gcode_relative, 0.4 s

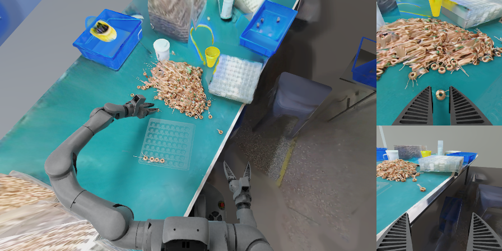R 337 -267 52, 93 -2 -37, -1 -100 2, 119. L 677 219 54, 51 -50 -70, -70 -71 0, 35. Camera 51 5 1143, 42 0 -91, 3 -100 1

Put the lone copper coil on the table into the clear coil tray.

T2 G91 G1 X-0.3 Y-1.0 Z-5.7 A0.1 B0.1 C0.0 S36.4
